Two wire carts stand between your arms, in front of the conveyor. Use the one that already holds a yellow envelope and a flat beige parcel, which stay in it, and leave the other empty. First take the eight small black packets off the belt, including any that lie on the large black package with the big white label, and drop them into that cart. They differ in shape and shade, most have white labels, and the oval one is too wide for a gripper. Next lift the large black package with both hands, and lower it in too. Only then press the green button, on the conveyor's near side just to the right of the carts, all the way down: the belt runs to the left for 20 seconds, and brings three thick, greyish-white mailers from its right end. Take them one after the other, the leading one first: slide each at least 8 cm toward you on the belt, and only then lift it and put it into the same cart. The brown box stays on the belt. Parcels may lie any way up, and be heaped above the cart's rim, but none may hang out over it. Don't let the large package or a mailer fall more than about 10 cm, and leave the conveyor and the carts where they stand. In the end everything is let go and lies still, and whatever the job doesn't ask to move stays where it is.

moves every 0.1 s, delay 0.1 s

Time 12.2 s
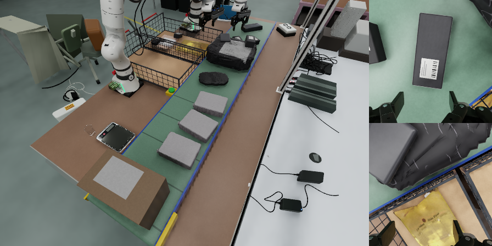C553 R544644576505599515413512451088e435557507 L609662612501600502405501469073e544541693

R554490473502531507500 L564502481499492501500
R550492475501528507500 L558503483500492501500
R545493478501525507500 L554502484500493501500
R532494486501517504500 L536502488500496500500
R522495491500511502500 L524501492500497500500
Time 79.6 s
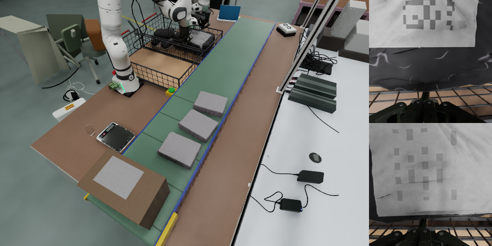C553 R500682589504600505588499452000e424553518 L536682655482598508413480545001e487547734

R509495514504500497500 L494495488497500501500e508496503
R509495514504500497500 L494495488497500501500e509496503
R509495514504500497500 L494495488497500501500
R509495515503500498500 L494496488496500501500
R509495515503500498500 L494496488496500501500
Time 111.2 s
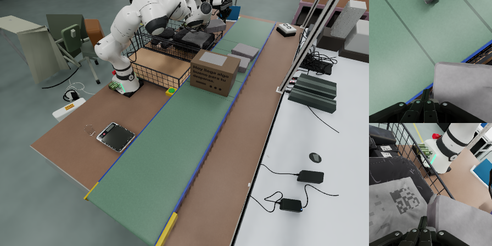C553 R531655614502561579577448538000e457578482 L577653626521598499411519457000e502539712

R465497496501483499500 L439500519500481502500e471511530
R466497497501483500500 L439500518499481502500e476512531
R467497498501482500500e504511488 L437500517499482501500
R468497500501482499500e505512491 L437499516499482501500
R468497501501482500500 L436499515499481501500
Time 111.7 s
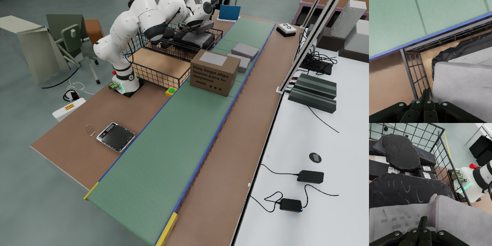C553 R510655610474561575559448562000e457580474 L549654639520598507432519429000e487545726

R470497502501483500500 L437499513499482501500
R471497504501483500500 L437499513499482501500
R477502506501487500500 L447503509498486501500
R483505507501491500500 L458507504498490501500
R492514507501497500500 L475515499498495502500
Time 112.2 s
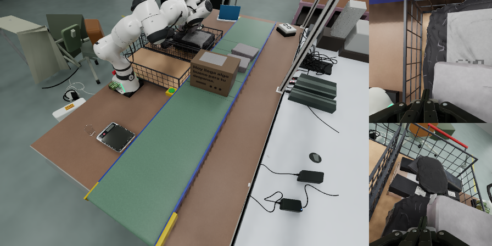C553 R494655609452561563537448577000e459584473 L522655648518598512457519412000e479553739

R496519508 L484519496
R500520508 L491520494
R500517507 L491516493
R501507507 L493507492
R502501507 L493501492
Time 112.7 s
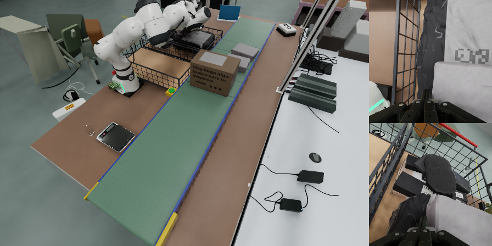C553 R491664609450560562535448578000e461587474 L518663649517598513460519411000e480552738

R502500506 L493499493
R502500506 L493499493
R502500506 L493499493
R502500506 L493499493
R502500506 L493499493
R502500506 L493499493
R500500502 L498499499
R498500497 L503498505
R496496493 L504487507
R493493490 L503478508
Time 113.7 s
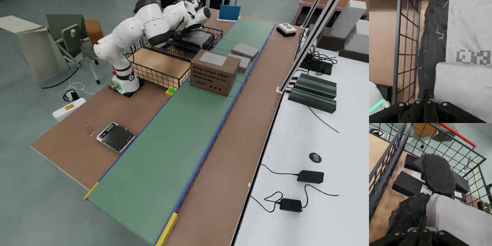C553 R491663608451560564536447577000e460587473 L519663650516598511460517410000e480553739

R493483493 L505469502
R494477497 L510467497501502500500
R501476498499501501500 L524478484499509500500
R507480496498503501500 L534490475498514500500
R518488493496511502500 L545499467497517500500
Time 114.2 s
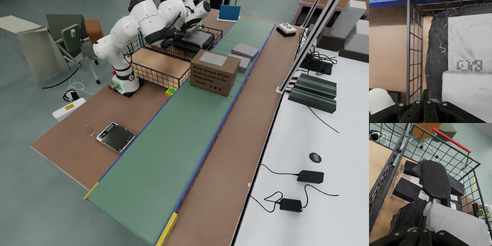C553 R492653606452560564537447577000e456582470 L526650647518598508452516414000e480554742

R524493492494518503500 L550499462497520500500
R529498492494521503500 L551497460496520500500
R529499493494522504500 L549498462496520500500
R533500493493522504500 L550497461496520500500
R532500492493522504500 L550497461496520500500
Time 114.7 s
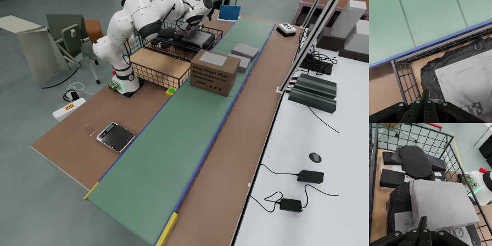C553 R508649601473564571564457563000e450575470 L553649627520598494424511436000e489544725

R533500493493522503500 L550499460496520500500
R533501493493523503500 L549500459496520500500
R534503493493523504500 L547501458496520500500
R534503493493522504500 L547501456496520500500
R535505493493522503500 L546503456495520500500
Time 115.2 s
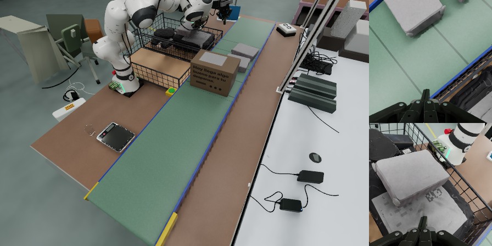C553 R527647597499572569588468535000e445566477 L579648606516597479406508467000e511537708

R535506493493523503500 L545503455495520500500
R535507494493523503500 L544504454496520500500
R535508493493522504500 L543505452496520500500
R536510493493522504500 L542506450496520500500
R536511493493523503500 L541507450496520500500
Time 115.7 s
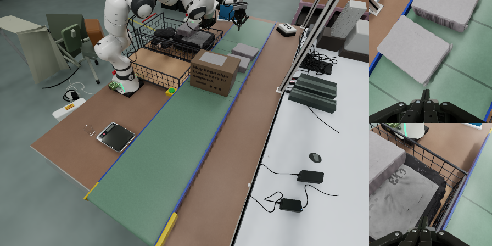C553 R545650592520580556597477499000e444563490 L602651583507594467400508503000e538540694

R536512493493523503500 L539507449496521500500
R535511493492523503500 L539509449496521500500
R536513492492523503500 L538509448496520501500
R536514494493523503500 L536510447496520501500
R532513495494520503500 L532508451496518500500
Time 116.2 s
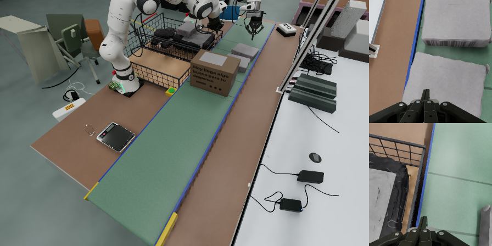C553 R564655588534587534590480461000e449566504 L623656557494591460409511539000e564554681

R528511494494517503500 L529507457496516500500
R519506496496512502500 L519504469498512500500
R513504498497508501500 L513502479499508501500
R505502499498504500500 L505500491500504500500
L501499496
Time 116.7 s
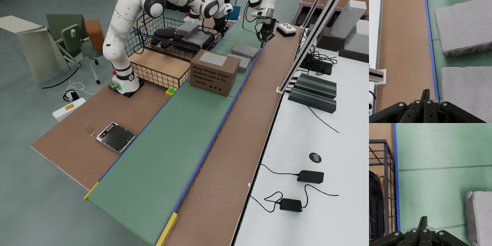C553 R574660586537591520579480443000e454573512 L634659540485589458419514558000e578572672

L499499500
hold
hold
hold
hold
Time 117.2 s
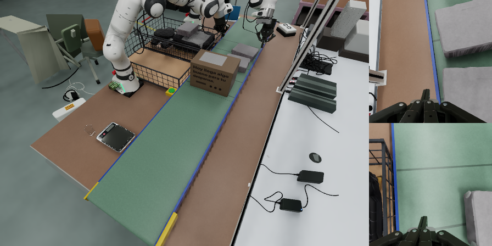C553 R575660586537591519579479442000e454574512 L635659540485589458420514558000e578573672

hold
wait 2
R501507501500501500500 L500509500
R502514502500502500500 L499518499
R504523504 L500530498499501500500
R504526504500502500500 L501534497499502500500
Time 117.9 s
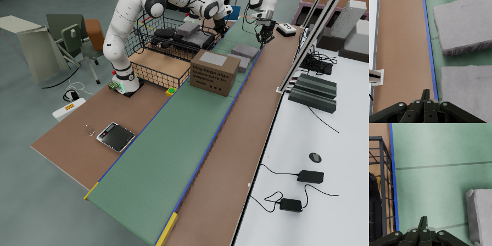C553 R574664587537591518578479441000e455575513 L634664540484589458420513558000e579574671

R504523502 L499531500
R503520501 L498525501
R502517500 L486512509
R501517500 L476503517
R501509501 L468498525
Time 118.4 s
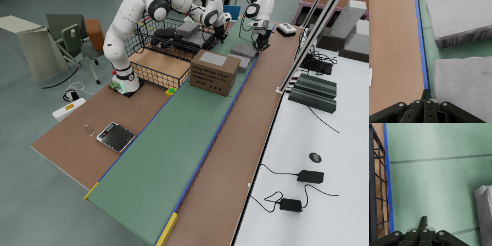C553 R575675587538591517577480440000e458579515 L631676542483589458421513560000e581577671

R501502501 L467499527
L469501525
L469502525
L476501519
L483500514
